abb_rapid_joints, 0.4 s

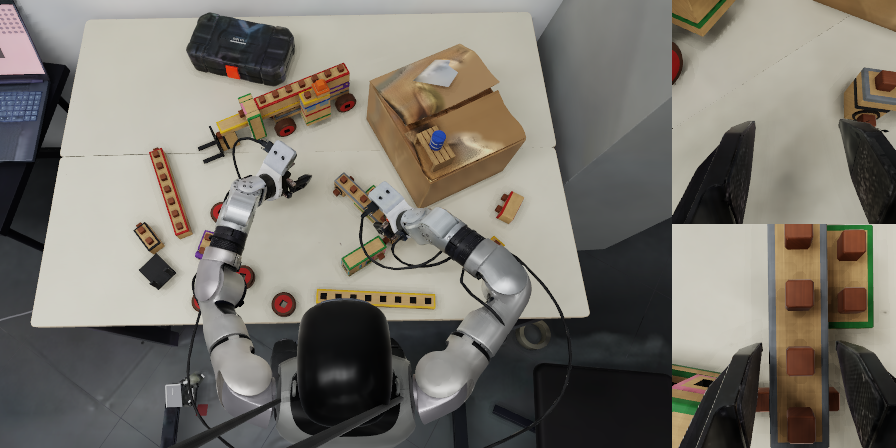R joints -85 -57 82 6 91 45 -3, 356 -98 48, 38 34 -86, 67 -74 1, 42. L joints -72 34 -38 44 -42 37 -32, 459 85 84, 56 -58 -59, -66 -74 10, 47. Camera 14 3 1034, 32 0 -95, -2 -100 -1
T_ROB_R: MoveAbsJ [-84.8,-57.0,81.9,5.9,90.7,44.9,-3.0], vmax, fine, tool0;
T_ROB_R: g_MoveTo 42.1;
T_ROB_L: MoveAbsJ [-72.2,34.4,-37.7,44.4,-41.6,37.3,-32.1], vmax, fine, tool0;
T_ROB_L: g_MoveTo 47.3;

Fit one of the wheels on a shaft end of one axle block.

T_ROB_R: MoveAbsJ [-84.6,-57.0,82.1,6.2,90.5,44.9,-2.3], vmax, fine, tool0;
T_ROB_R: g_MoveTo 0.0;
T_ROB_L: g_MoveTo 48.7;
